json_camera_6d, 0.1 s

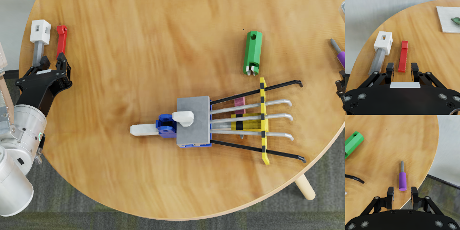R 252 -56 679, -2 -36 93, 89 -43 -15, 26. L -201 -86 843, 9 -67 74, 95 -15 -26, 25. Camera 715, -29 -29 -91
{"right": {"position": [0.252, -0.056, 0.679], "rotation": [-0.461, -0.824, -0.330, 0.887, -0.434, -0.154], "gripper": 0.026}, "left": {"position": [-0.201, -0.086, 0.843], "rotation": [-0.288, -0.728, -0.623, 0.953, -0.154, -0.260], "gripper": 0.025}}

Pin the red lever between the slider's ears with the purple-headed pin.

{"right": {"position": [0.253, -0.057, 0.684], "rotation": [-0.461, -0.824, -0.330, 0.887, -0.435, -0.153], "gripper": 0.027}, "left": {"position": [-0.201, -0.090, 0.848], "rotation": [-0.288, -0.728, -0.621, 0.953, -0.156, -0.260], "gripper": 0.025}}
